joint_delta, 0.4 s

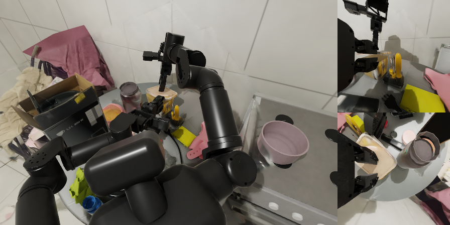R joints 60 -160 -14 -41 -89 17 70, 631 -342 136, 11 22 -97, 88 -48 0, 33. L joints 100 172 86 -96 -13 33 -15, 515 -286 144, 53 -78 -34, -19 28 -94, 12. Camera -111 20 808, 60 -33 -73, -50 -87 -1

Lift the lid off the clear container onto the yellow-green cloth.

R465509505479504502508503 L500500498502500502498488
